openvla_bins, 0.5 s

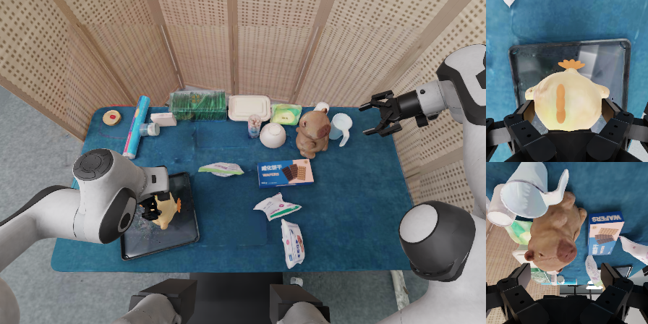R 409 -141 750, -70 23 68, -4 93 -36, 85. L -278 119 712, -1 35 94, 21 91 -34, 82. Camera 880, 1 -36 -93

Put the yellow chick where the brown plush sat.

128 128 128 128 128 128 255 128 124 118 127 127 128 103
